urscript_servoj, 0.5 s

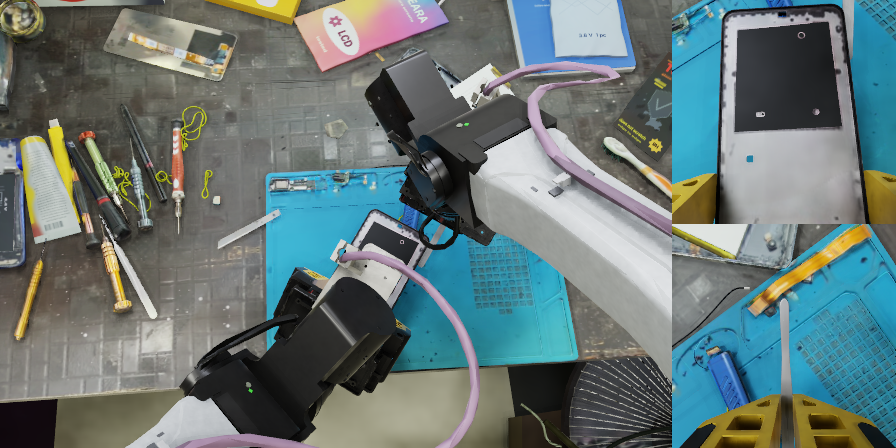R joints 25 102 69 -48 19 59, 337 -132 76, 27 -23 -93, -59 -81 3, 6. L joints -51 83 32 0 -11 -12, 233 -13 50, 53 -36 -77, -57 -82 -1, 73. Camera 99 15 699, 33 -2 -94, -7 -100 0
servoj([0.4368, 1.7781, 1.2017, -0.8403, 0.3301, 1.0297]) # right
rq_move(240) # right
servoj([-0.8954, 1.4563, 0.5550, -0.0017, -0.1910, -0.2158]) # left
rq_move(57) # left

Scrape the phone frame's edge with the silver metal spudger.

servoj([0.4529, 1.7922, 1.2214, -0.8341, 0.3273, 1.0399]) # right
rq_move(255) # right
servoj([-0.8956, 1.4579, 0.5560, -0.0025, -0.1798, -0.2152]) # left
rq_move(169) # left
